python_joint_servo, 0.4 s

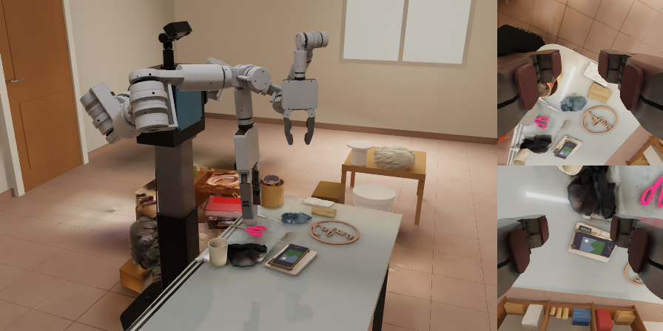R joints -144 -56 -26 92 -65 82 -136, 462 -316 212, 8 1 -100, -7 100 0, 101. L joints -156 -79 121 -90 127 -138 21, 455 331 258, 1 0 -100, 95 32 1, 67. Camera 939 -1681 895, -32 88 -34, 94 34 0
right.servo_j([-2.520, -0.970, -0.452, 1.607, -1.138, 1.438, -2.376])
right.gripper.move(0.101)
left.servo_j([-2.730, -1.376, 2.112, -1.578, 2.219, -2.411, 0.363])
left.gripper.move(0.067)

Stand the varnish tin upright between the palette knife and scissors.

right.servo_j([-2.519, -0.963, -0.453, 1.604, -1.141, 1.441, -2.385])
left.gripper.move(0.068)
